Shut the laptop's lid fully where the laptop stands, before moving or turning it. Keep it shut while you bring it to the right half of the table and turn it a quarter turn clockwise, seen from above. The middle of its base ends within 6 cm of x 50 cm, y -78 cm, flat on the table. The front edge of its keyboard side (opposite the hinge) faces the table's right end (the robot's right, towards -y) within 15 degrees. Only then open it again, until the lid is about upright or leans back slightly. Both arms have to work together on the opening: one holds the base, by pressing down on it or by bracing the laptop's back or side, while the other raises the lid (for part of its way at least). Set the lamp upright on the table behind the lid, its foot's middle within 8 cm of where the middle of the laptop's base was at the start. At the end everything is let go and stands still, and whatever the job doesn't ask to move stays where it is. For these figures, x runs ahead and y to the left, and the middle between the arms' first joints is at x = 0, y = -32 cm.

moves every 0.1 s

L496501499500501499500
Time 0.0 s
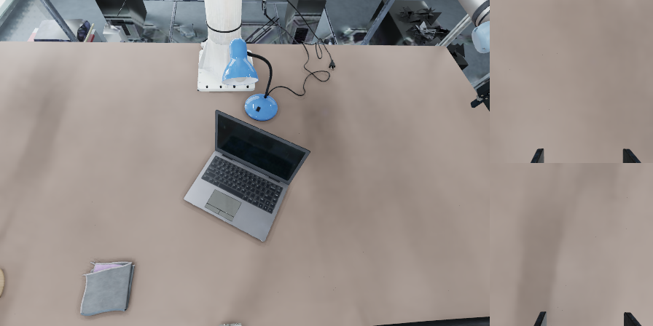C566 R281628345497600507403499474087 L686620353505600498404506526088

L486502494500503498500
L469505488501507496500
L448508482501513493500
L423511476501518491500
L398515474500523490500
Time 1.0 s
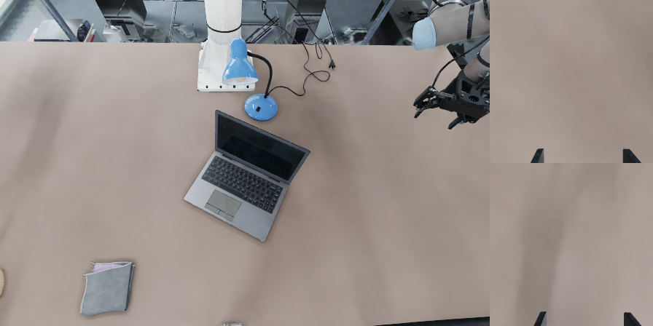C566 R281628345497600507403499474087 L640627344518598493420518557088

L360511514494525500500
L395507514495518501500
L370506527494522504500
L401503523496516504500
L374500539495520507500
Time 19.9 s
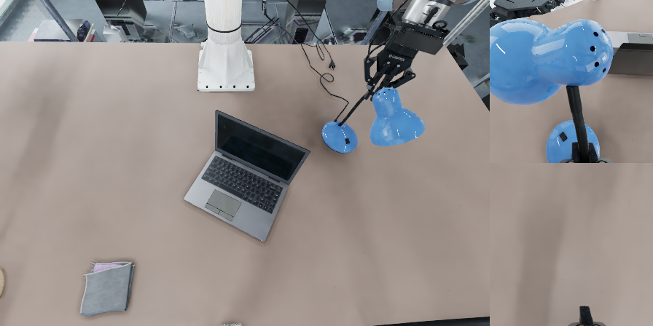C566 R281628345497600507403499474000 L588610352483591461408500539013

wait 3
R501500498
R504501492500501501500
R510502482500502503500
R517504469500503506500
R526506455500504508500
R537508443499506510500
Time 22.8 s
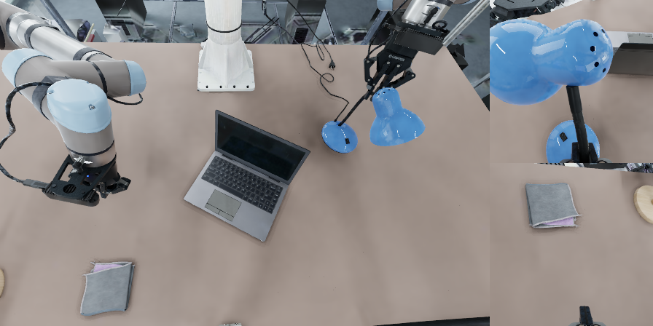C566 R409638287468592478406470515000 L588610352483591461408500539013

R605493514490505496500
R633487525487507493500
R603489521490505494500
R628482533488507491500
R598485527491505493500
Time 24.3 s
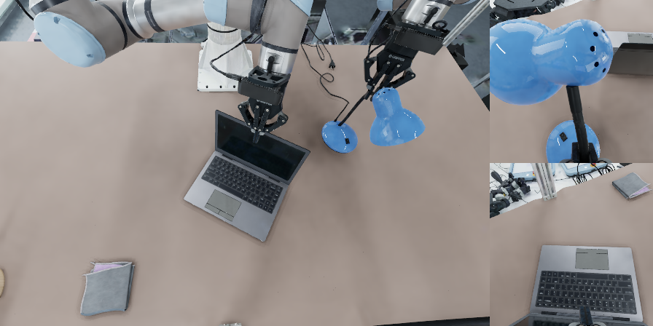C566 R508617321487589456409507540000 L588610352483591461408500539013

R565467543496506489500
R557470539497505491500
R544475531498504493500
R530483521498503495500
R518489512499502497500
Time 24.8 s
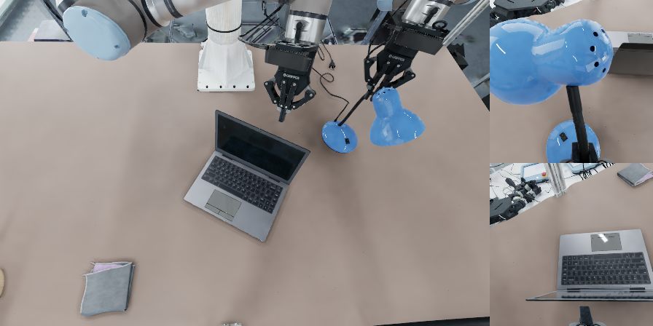C566 R523609331493588453412516544000 L588610353483591461408500539013

R510494507
R505497503
R503498502
R502499501
R502499501
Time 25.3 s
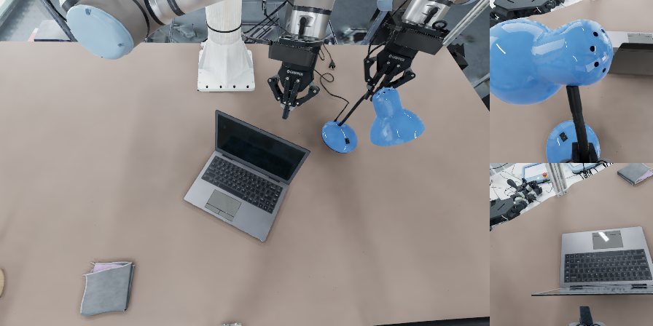C566 R525608332493588453412517545000 L588610353483591461408500539013

hold
hold
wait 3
R500506499
R501512499
R502518499
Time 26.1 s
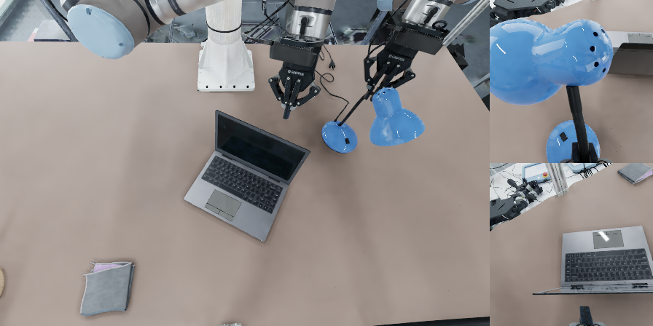C566 R525608332493588453412517545000 L588610353483591461408500539013

R502522499
R502526499
R501524499
R500524498
R499525497
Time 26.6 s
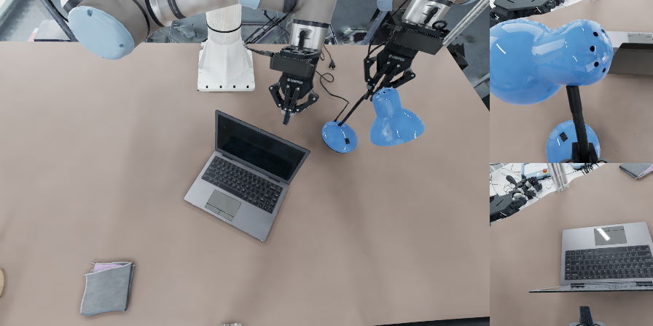C566 R527615332494588453412517545000 L588610353483591461408500539013

R499526497
R498527496
R498527496
R497527496
R497523496
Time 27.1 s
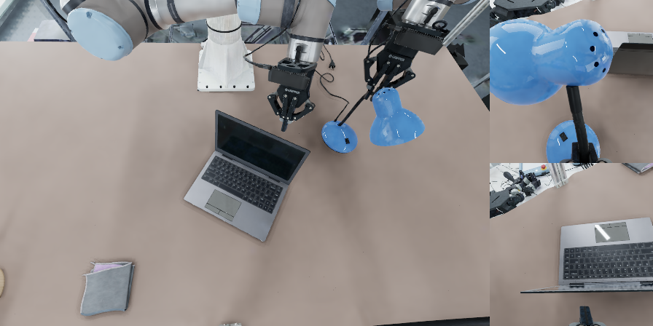C566 R527622331494588453412517545000 L588610353483591461408500539013

R495520492
R493516487
R492514483
R490512479500499499500
R489511477
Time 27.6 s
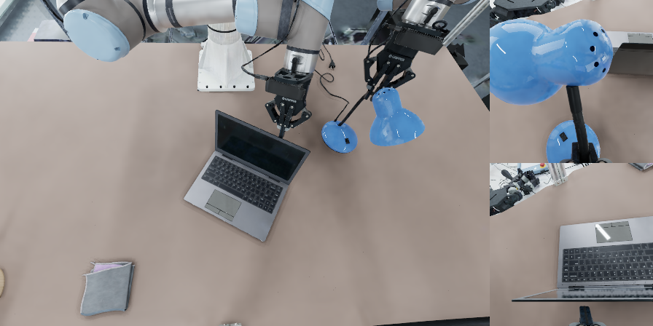C566 R526626328494588453412518544000 L588610353483591461408500539013

R489511477
R490509479
R489508478499500500500
R489507478
R488506477499501499500
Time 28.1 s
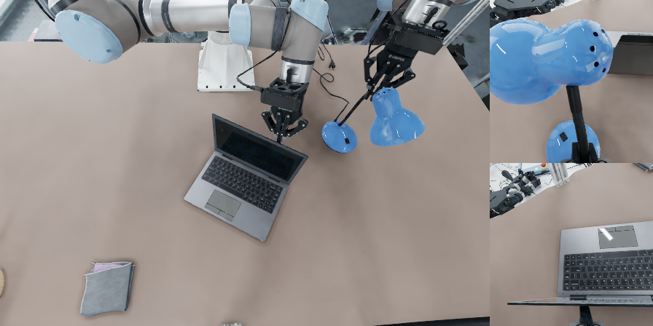C566 R523629322495588453412519544000 L588610353483591461408500539013

R487505476
R487505475
R487505474499500499500
R487505474
R488505477
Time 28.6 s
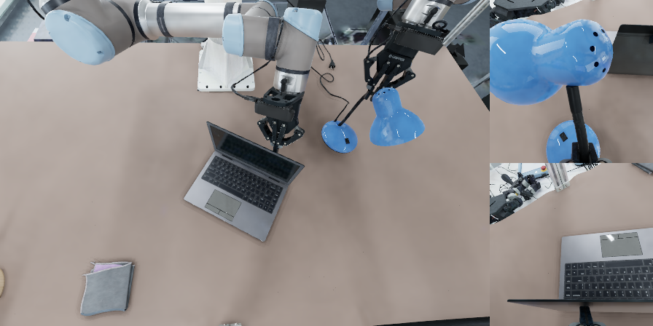C566 R521629315496588452412520544000 L588610353483591461408500539013

R488506478499500499500
R488508478
R488509478
R488510477499500499500
R488511477
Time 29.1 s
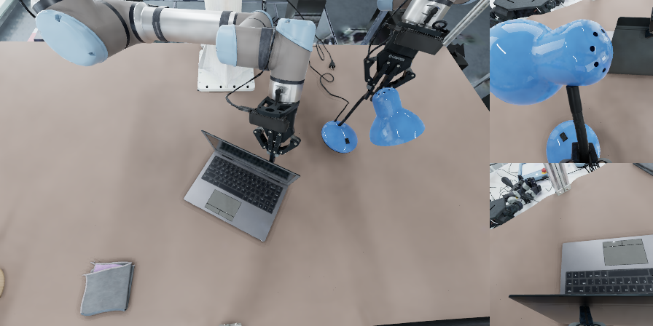C566 R518631309498587451412522543000 L588610353483591461408500539013

R487511476499500498500
R487511476
R488510479
R488511479
R488512480
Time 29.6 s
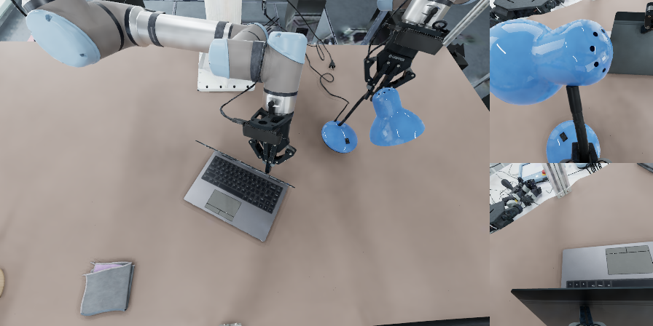C566 R516634303499587451413523543000 L588610353483591461408500539013

R488513479500501499500
R488514479
R488515479500501498500
R487515479
R487515479
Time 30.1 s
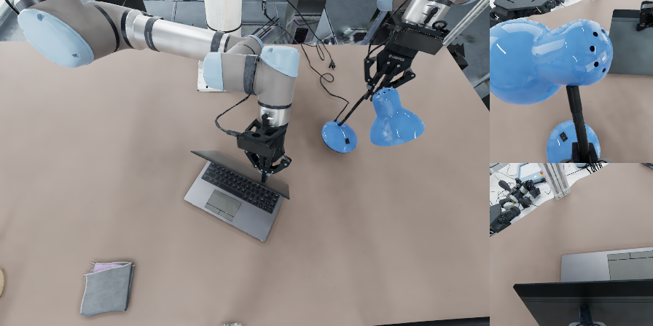C566 R513637298500587451413525544000 L588610353483591461408500539013

R488514481499500499500
R488514481
R488514481
R487515481499500499500
R487515480
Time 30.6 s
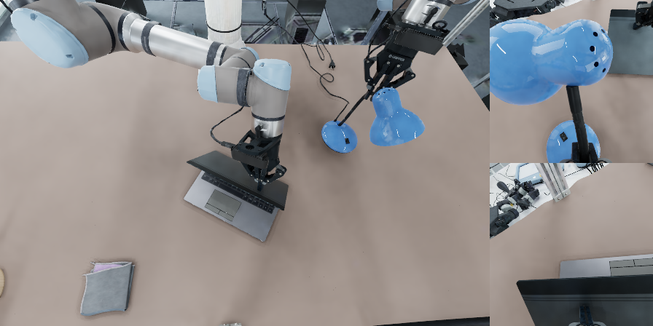C566 R511641293501587450414526543000 L588610353483591461408500539013

R487516480
R487516480499500498500
R486516480
R487514482
R487514482
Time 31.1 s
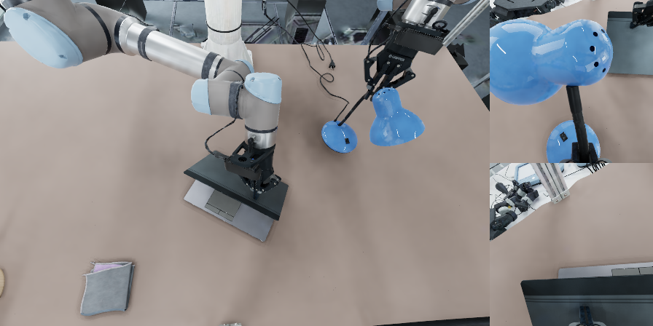C566 R508646288503586450414528543000 L588610353483591461408500539013

R487515482
R487515481500500499500
R487516481
R486516480
R486516480499500499500
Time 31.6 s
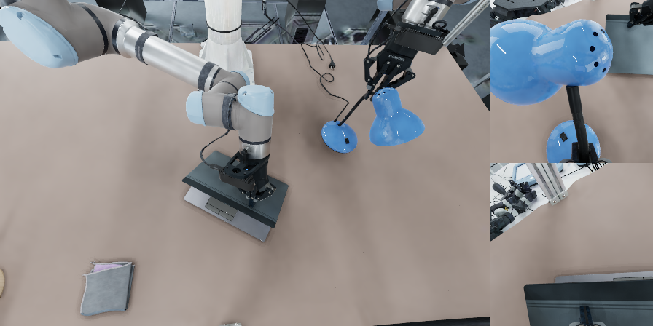C566 R505650283504586449414529543000 L588610353483591461408500539013

R486516480
R487514483
R488516484499501499500
R489518486
R490520487500501498500
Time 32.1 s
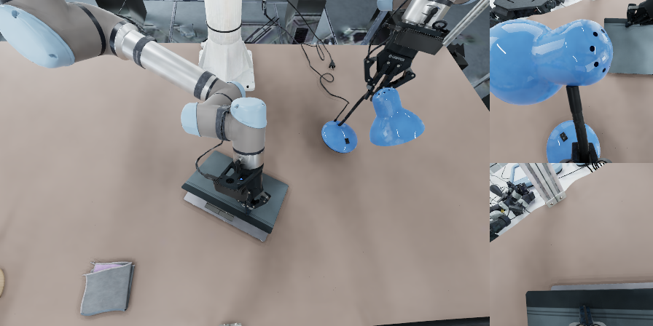C566 R502654278505586449415530542000 L588610353483591461408500539013

R491521487
R492521487
R493520487499500498500
R493520487
R494516490
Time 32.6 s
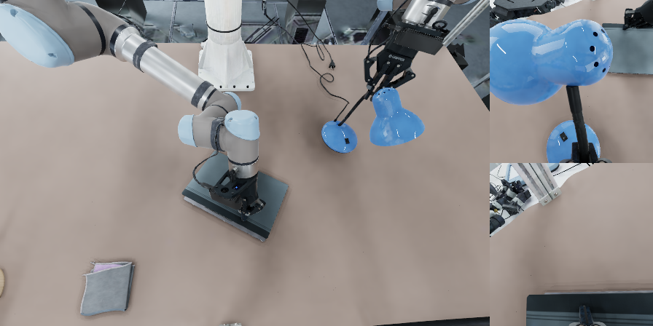C566 R500661275506586449415532543000 L588610353483591461408500539013

R495516490
R495515491
R496515492499500499500
R496515492
R496512494
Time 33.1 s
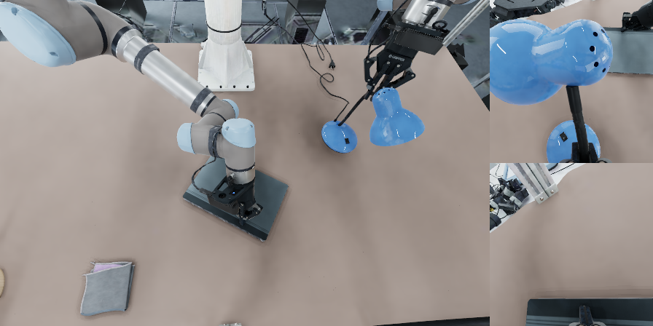C566 R499666273507585448415532542000 L588610353483591461408500539013

R497510495
R498508497
R499508498500500499500
R499508498
R500506499
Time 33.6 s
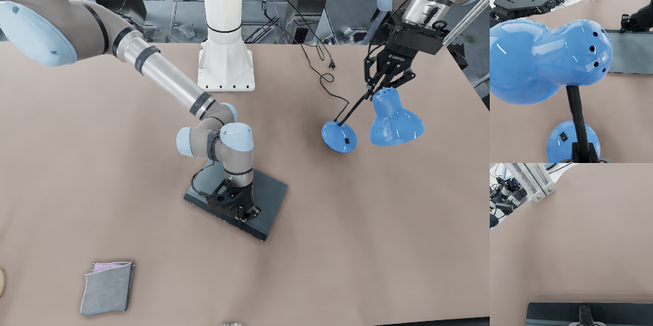C566 R499668272507585448416533542000 L588610353483591461408500539013

R500504499
R500502500
hold
R500498500
R500495500
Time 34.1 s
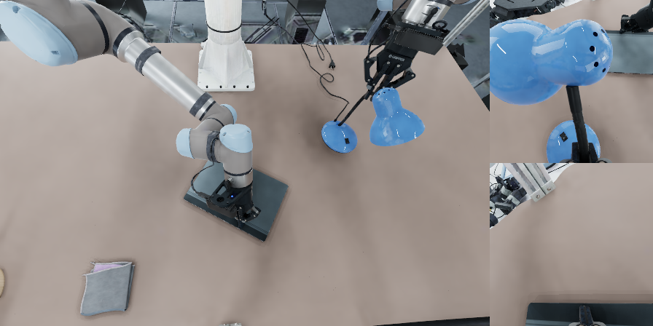C566 R499669272508585448416534542000 L588610353483591461408500539013

R500490500500500499540
R500485500500500500540
R497484499500500500540
R496482498500500500540
R496486498500500500540
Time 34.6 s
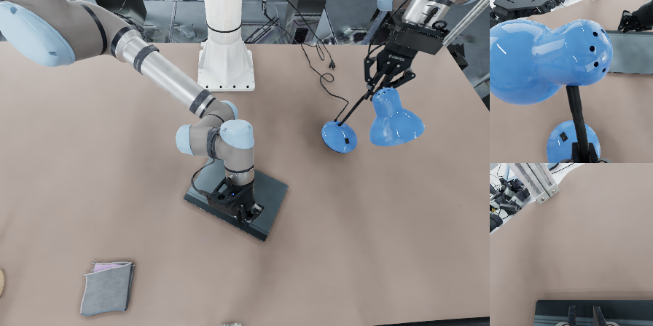C566 R500666272508585448416534542024 L588610353483591461408500539013

R496490498500500500540
R496494498500500500540
R496497498500500500540
R496499498500501501540
R496499498500501501527
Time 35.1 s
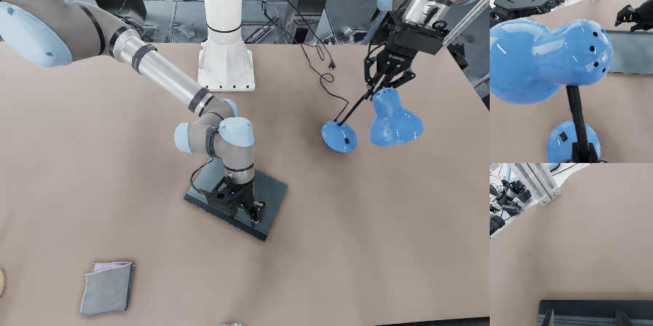C566 R499663272509585448416534542076 L588610353483591461408500539013

R497500498500501501514
R498500498499500500508
hold
hold
hold
